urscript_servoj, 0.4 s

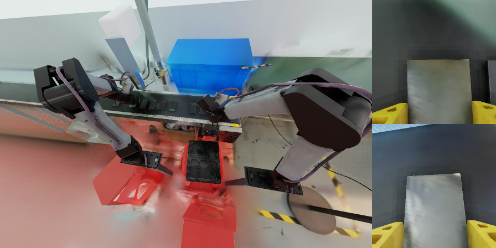R joints 52 109 58 -13 43 53, 330 -72 32, 73 -18 -66, -21 -98 3, 48. L joints 34 104 57 -16 16 28, 358 501 29, 53 2 -85, 5 -100 0, 47. Camera -81 11 546, 49 16 -86, 17 -98 -8
servoj([0.9054, 1.9088, 1.0095, -0.2269, 0.7548, 0.9255]) # right
rq_move(126) # right
servoj([0.6017, 1.8099, 1.0032, -0.2779, 0.2871, 0.4847]) # left
rq_move(128) # left

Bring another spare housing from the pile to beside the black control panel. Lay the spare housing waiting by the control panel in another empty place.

servoj([0.9072, 1.8985, 0.9975, -0.2078, 0.7934, 0.9326]) # right
rq_move(154) # right
servoj([0.6027, 1.8022, 1.0069, -0.2693, 0.3158, 0.4820]) # left
rq_move(156) # left
